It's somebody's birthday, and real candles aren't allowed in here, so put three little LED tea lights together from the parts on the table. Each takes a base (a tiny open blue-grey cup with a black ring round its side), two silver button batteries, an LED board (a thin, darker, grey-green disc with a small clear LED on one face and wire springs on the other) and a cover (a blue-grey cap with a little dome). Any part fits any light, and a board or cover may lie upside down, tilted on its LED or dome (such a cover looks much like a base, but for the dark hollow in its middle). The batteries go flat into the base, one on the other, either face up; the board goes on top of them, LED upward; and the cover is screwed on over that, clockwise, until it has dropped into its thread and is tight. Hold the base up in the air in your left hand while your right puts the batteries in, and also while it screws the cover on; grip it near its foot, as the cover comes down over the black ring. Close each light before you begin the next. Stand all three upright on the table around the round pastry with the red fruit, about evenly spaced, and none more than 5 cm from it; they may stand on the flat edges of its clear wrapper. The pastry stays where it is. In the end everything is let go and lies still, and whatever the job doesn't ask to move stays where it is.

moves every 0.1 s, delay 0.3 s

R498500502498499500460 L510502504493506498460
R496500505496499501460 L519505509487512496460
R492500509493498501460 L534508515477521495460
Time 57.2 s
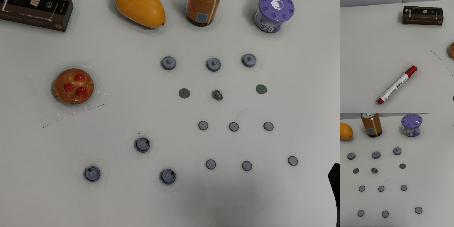C566 R577605282489552585599515503093 L422610282493555584600502507093

R489498512491497502474 L545508518472526494474
R487496515490497503487 L555510521468530495487
R487495518490496504500 L560511522467531496500
R485495521490496505500 L569513525467531499500
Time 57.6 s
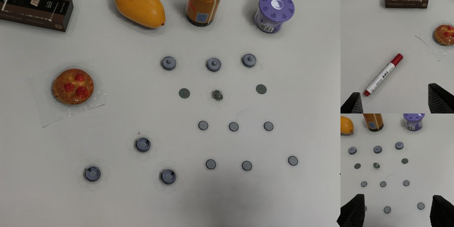C566 R575606284487558580599516504044 L429613286509571569599498489045

R484495523489496506500 L574515528468531502500
R481495525489496507500 L580518530473531504500
R482495526489496508500 L583521532478530506500
R482496527490496508500 L584523531485528506500
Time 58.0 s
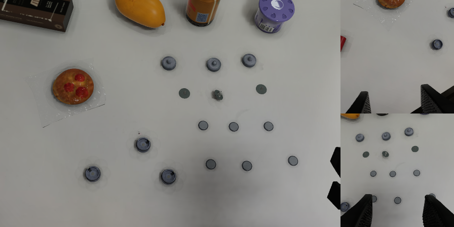C566 R570606290480570568597523505041 L453619297529593524588485454042

R482496527490496509500 L583525531490527506500
R483496528491496509500 L582525531495525505500
R483496528491496510500 L582526530499523504500
R483497528492496510500 L580528530502521502500
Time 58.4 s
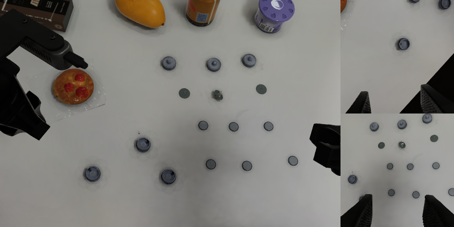C566 R564606296472577558595531505041 L477627307525597500573481434042

R483498527492497510500 L578529531505520502500
R483499527492497511500 L577531531508519500500
R483499528492497511500 L577532531509518499500
R482499529492496512500 L576534530511517497500
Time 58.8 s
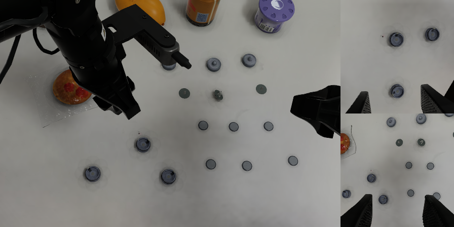C566 R558606306460579546590544504041 L508638321521598496553485417042

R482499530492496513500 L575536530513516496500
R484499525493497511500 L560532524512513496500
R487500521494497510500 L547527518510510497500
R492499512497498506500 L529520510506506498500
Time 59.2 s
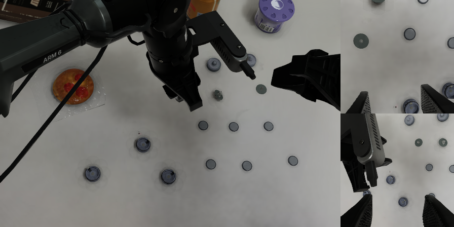C566 R552607314449578537584554502041 L531649331524597502538493408042

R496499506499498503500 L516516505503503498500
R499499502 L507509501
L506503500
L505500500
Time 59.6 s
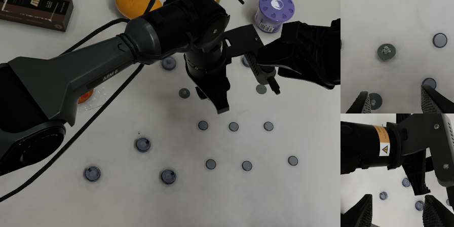C566 R549607319443575533580560500041 L541659335525596507531499405042

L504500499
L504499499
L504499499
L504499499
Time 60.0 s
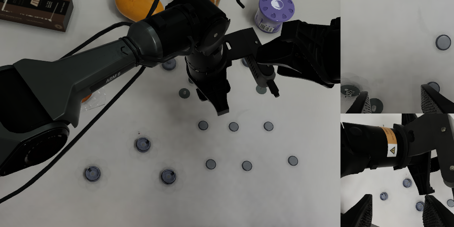C566 R549607320443575533580561500041 L542659336526596507530499405042

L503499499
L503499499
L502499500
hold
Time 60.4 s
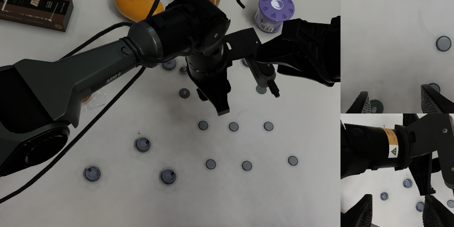C566 R549607320442575532579561501041 L542659336526596508530499405042

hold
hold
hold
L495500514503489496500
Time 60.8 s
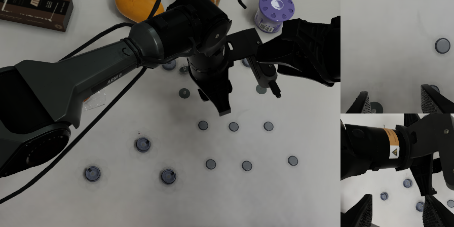C566 R549607320442575533579561501041 L543660336527596508530500405042

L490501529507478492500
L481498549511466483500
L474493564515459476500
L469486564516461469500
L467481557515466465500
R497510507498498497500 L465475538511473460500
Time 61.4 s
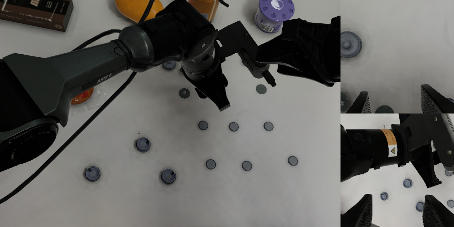C566 R549607320442575533579561501041 L538662345534591525556502417042

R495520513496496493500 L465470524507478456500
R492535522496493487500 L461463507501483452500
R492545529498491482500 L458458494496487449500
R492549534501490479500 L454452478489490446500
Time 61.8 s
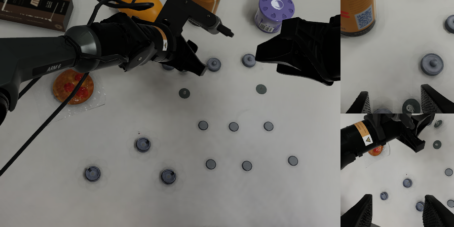C566 R548609321443577529580560501041 L525658360551568553580484442042

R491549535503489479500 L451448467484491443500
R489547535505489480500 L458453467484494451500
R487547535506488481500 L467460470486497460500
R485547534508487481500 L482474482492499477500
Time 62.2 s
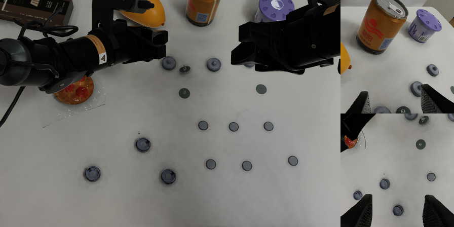C566 R545625330456588519590543510041 L510646355572536559566436459042

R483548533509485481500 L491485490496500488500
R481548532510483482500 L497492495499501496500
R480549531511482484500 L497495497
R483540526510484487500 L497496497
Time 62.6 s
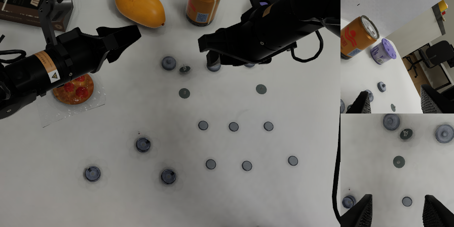C566 R540643339473595517594523526041 L502637348579518559541414471042

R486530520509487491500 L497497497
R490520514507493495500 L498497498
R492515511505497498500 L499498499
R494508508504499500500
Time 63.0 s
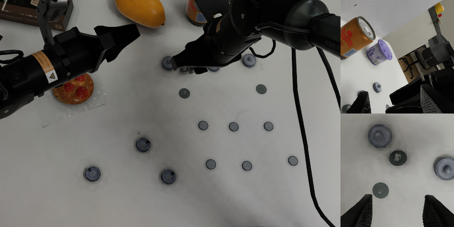C566 R535659346485597520590505544041 L502636348579517559541413471042

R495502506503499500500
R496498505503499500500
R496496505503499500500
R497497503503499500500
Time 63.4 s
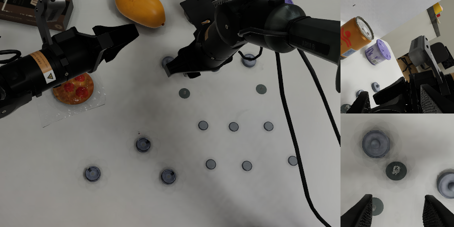C566 R534663348486597521589503546041 L502636348579517559540413471042

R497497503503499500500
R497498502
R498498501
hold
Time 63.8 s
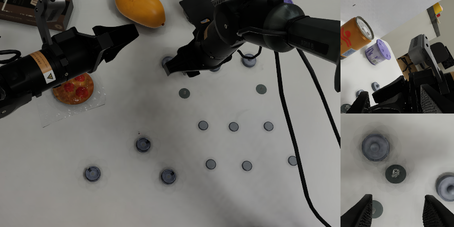C566 R533663349486596523589502546041 L502636348579517559540413471042

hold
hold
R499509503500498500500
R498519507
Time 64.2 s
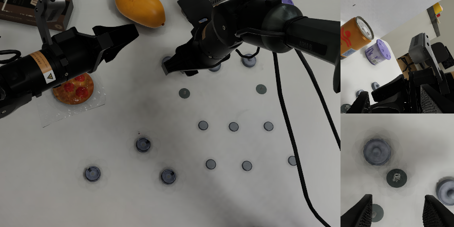C566 R533663349486596523588502547041 L502636348579517559540413471042

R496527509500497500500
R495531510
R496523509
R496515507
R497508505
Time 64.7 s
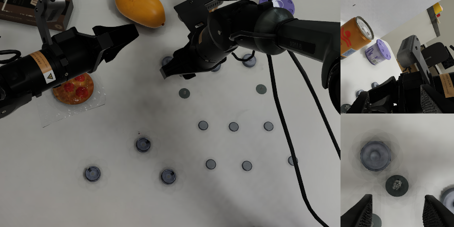C566 R532670350486596523587501550041 L502636348579517559540413471042

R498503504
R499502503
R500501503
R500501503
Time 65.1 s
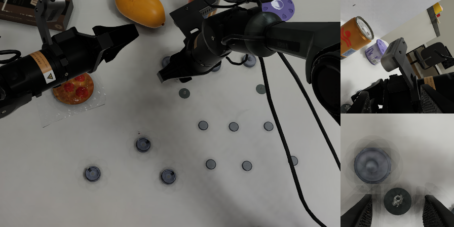C566 R531673351486596523587501550041 L502636348579517559540413471042

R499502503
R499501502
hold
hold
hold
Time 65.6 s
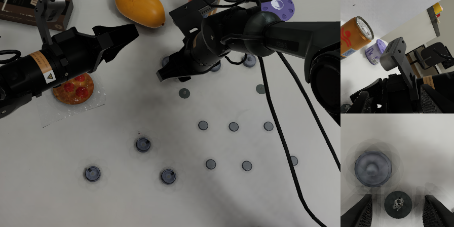C566 R531674352485596523587501550041 L502636348579517559540413471042

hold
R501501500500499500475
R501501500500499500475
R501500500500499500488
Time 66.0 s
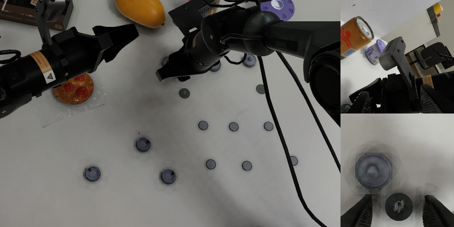C566 R530674352485596523587501550035 L502636348579517559540413471042

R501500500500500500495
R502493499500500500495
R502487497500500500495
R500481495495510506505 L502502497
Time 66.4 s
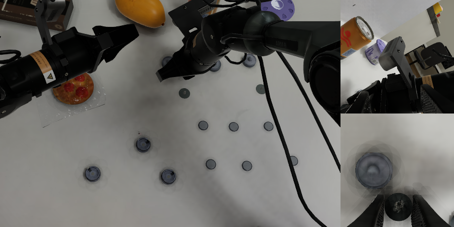C566 R531674352485596523586501551022 L502636348579517559540413471042

R498478491490519512500 L504505493499501501500
R493475486481532520500 L507508488498502502500
R488471485475539527500 L509511485498502502500
R483469483470542531500 L510513483497502503500
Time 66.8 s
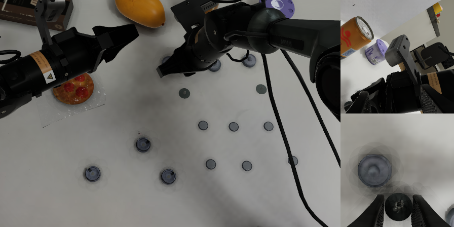C566 R530669351480596520591511539022 L502636347580517558540413471042

R481469481467541533500 L510514483497502503500
R478470479463539534500 L510515484497501503500
R477469479461536534500 L509516484497501504500
R475468479459532535500 L508517485497501504500
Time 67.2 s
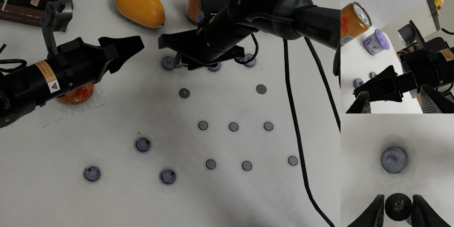C566 R527662348460591508591541492022 L505638342581519555540413472042

R475469479457529536500 L508518485497501505500
R479476480462521531500 L506517488497501504500
R483480481468515526500 L504516491497500504500
R489487485480508516500 L508516499497500504500
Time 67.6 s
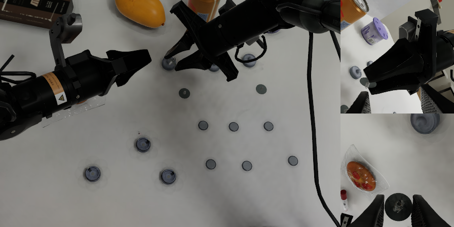C566 R520652343426567495553553434022 L508640337582522553541413472042

R493492489489503509500 L513516505498500503500
R496495491494500505500 L511514505498500503500
R497497492496499503500 L507510504
R498497492496498503500 L503508501
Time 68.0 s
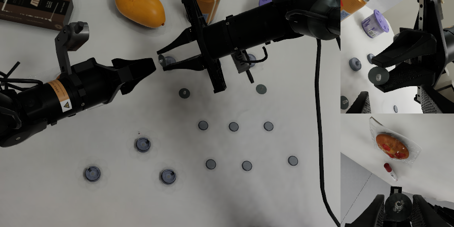C566 R517648341416554493537546419022 L511643337582524552542413473042

R498498492496498503500 L502508501
R498498493497499502500 L502508501
R499499496 L502508501
R499499498 L502507500
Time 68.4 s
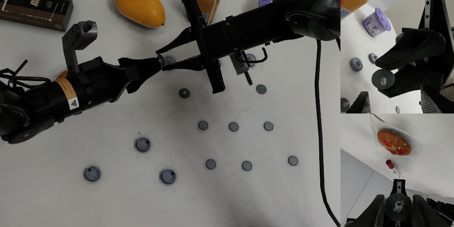C566 R517648340415552491536545418022 L512643337582524552543414473042

L501504500
hold
hold
hold
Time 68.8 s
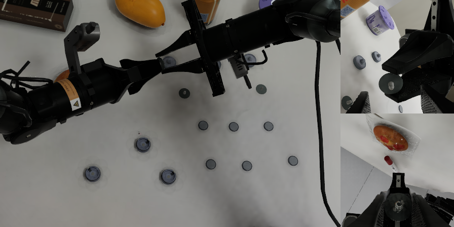C566 R517648339415551490536544418022 L512645337581526552544414475042

L503501503
L507502506
L511503508
L512504509
L510503507
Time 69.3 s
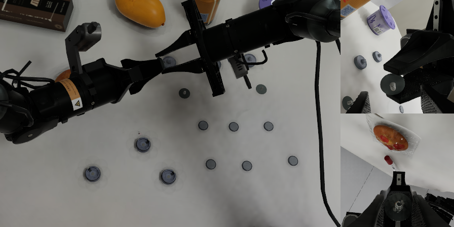C566 R517648339415551490536544418022 L513645338581526552544414474042

L507502505
L503501502
hold
hold
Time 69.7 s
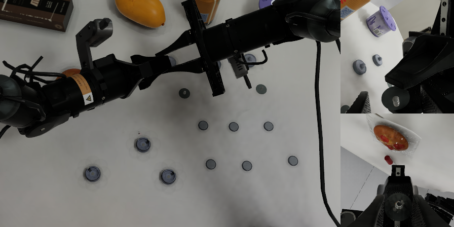C566 R516648339415551490536544418022 L516646341581526552544414474042

hold
L500500500500499500475
L500500500500499500475
L500500500500500500487
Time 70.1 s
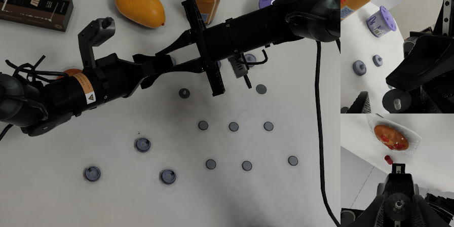C566 R516648339415551490536544418022 L517647341581526552544414474036

L499500500500500500495
R501500500500500500517 L499500500500500500495
R501500500500500500517 L499500500500500500495
R505497500500500500510 L493499496500500500505
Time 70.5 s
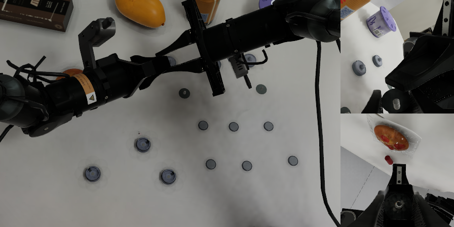C566 R517648339415551490536544418022 L517647341581526553544414475022

R510494501 L488497493
R520493499501501492500 L490502491501501510500
R528494496502502483500 L495502492502503518500
R537497488508500471500 L498510488502506532500
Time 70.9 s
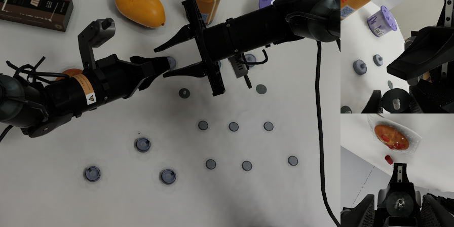C566 R517647339414551491536545418038 L515648340580528553545414476022

R545500484513498463500 L499518484500508542500
R549502478518492458500 L497520479497509546500
R549503474521488457500 L493521475494508546500
R550503469523484457500 L488520470488504543500
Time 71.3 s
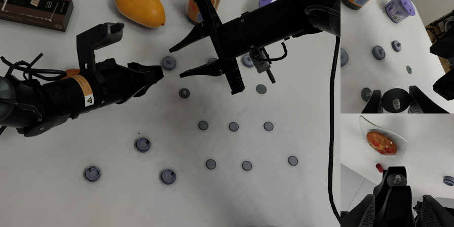C566 R529643335433575495550539423038 L514652335569555547571435473022

R552502467525481457500 L486519466484501540500
R546501472523482464500 L486517460479491536500
R539499480520484471500 L486518455475485533500
R523499493513490483500 L490519444471476530500
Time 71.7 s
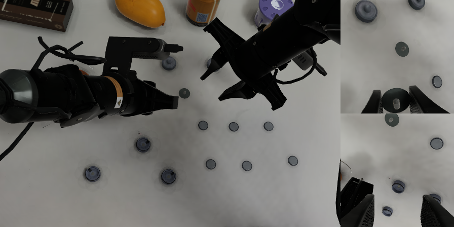C566 R542642323469595503576527440038 L512659327541584536591467474022

R510498502508495492500 L494517437470470528500
R502499507505497497500 L508511434477491524500
R500499507504498499500 L520506434483514520500
R499499507504498499500 L539502442491528508500
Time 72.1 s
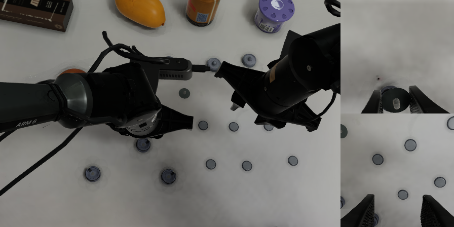C566 R552642316492599514587514454038 L511664312504599513600496499022

R499499507504498499500 L553499448497531498500
R497498508504499501500 L554500460500519491500
R499499505 L548503471501503489500
R500499503 L528515486500495493500
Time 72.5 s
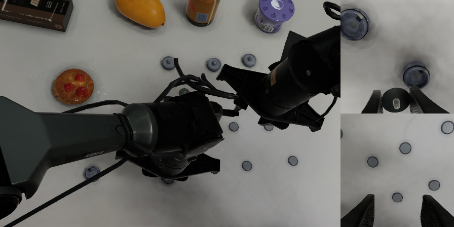C566 R552642316493598516588514456038 L522666293491600499598509481022

L514524496500495496500
L505522500
L502517500
L499511500
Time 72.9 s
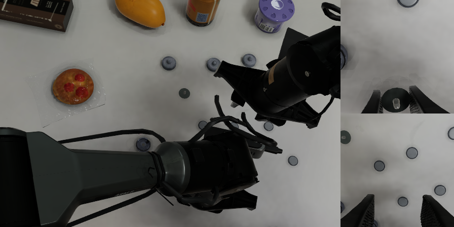C566 R552642317492598518588515456038 L534671286500600500597500477022

L498507500
L498505500
L498503500
L498503500
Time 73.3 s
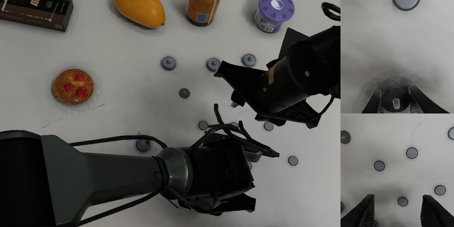C566 R552642317492598518588515456038 L535674286501600500597499477022

L498503501
L498503501
L498502500
hold
hold
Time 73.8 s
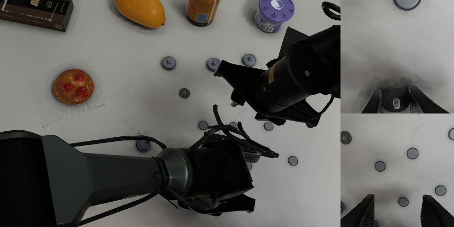C566 R552642318492598518588516456038 L535674286501600500597499478022

hold
hold
L501499501500500500514
L501499501500500500513
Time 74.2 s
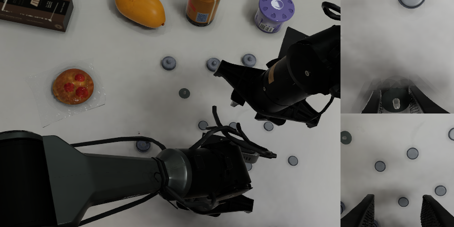C566 R552642318492598518589516456038 L534675285500600500598500478022

L501499501500500500508
hold
L501495501
L501491501
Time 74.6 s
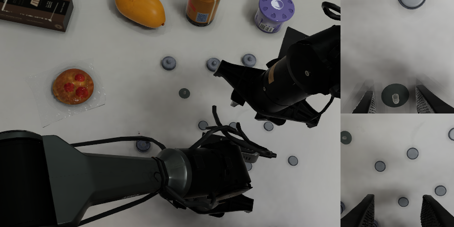C566 R552642318492598518589516456038 L534675286500600500598500478034

L500482501
L500474500
L491472505508506504516
L482475511515511508516
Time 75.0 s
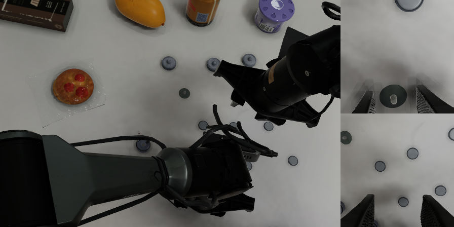C566 R552642318492598518589516456038 L534673286500600500598500478034

L464480522524513516509
L448485531528512522500
L441490546522498516500
L441494557514484507500
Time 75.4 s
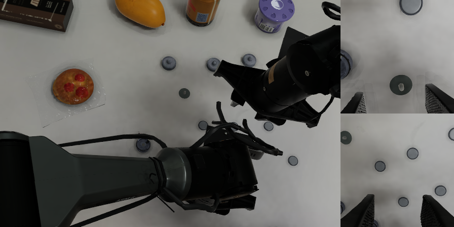C566 R552642318492598518589516456038 L530667289494599512595509471050

L458496566502480489500
L476498571495483476500
L496497565496507473500
L508496555500529476500
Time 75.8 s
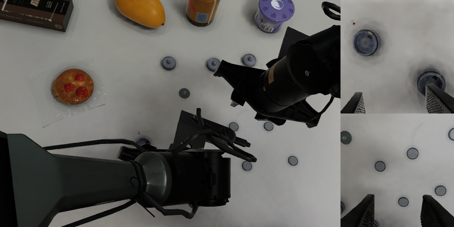C566 R552642318492598518589516456038 L509666308482595526596523485050

L516493547511546482500
L520490545519551484500
L523485546529549484500
L524481548536546484500
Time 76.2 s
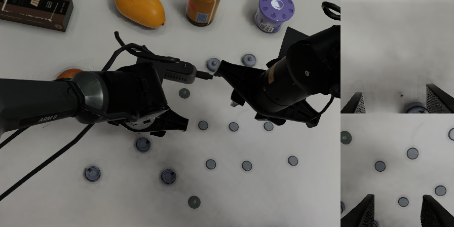C566 R552642318492598518589516456038 L509667325509597524594500466050

L525476545539534481500
L519478531529520486500
L517477530530513484500
L515477530528504479500
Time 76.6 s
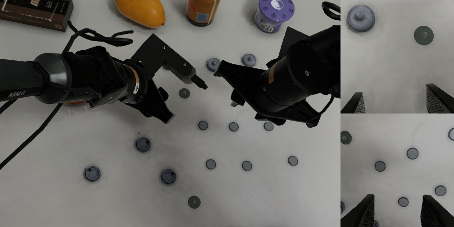C566 R552642318492598518589516456038 L516663340542581541565504424050

L516474533530500473500
R493509489496495499500 L514468532528495467500
R486518479493490498500 L511463529525492463500
R474531465487491498500 L506466521519492466500
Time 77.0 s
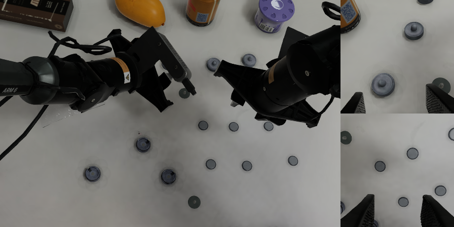C566 R552642318492598518589516456038 L521657350561554558560515422050

R465541453483495499500 L502470515514493471500
R457544451482501499500 L501478510509495481500
R453542453484507499500 L501485506505497490500
R446533464493495498500 L501490503503499495500
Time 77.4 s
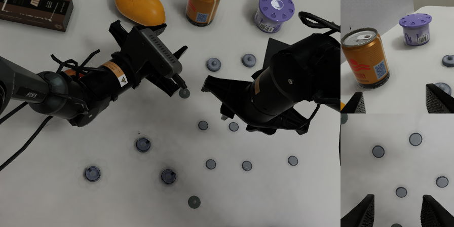C566 R545649309493600507593509464038 L523649357568516571571509430050

R440525472500482498500 L502493501502500497500
R448513485506475498500 L502494500
R460505494509473498500 L502494500
R479508499507483499500 L502495500
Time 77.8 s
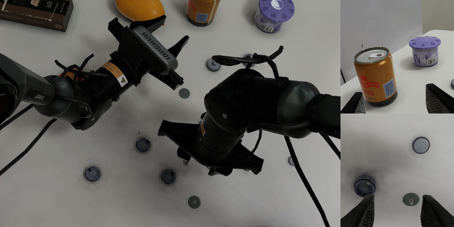C566 R529661295497600493595501468038 L523646359567509573573506432050

R491513500504491500500 L501497500
R497512500502497500500
R499508500
R501505499
